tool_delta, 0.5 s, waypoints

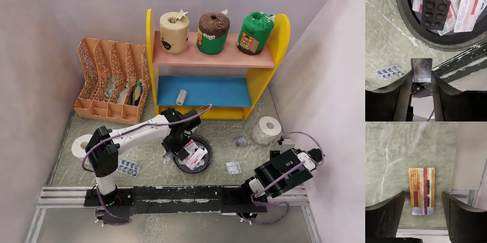R 501 927 321, -1 87 50, 100 0 3, 64. L -13 818 343, 6 99 9, 75 1 -66, 31. Camera 944, 4 85 52, 100 -4 0

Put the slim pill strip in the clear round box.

R498497501501499501501 L575591534498506511489
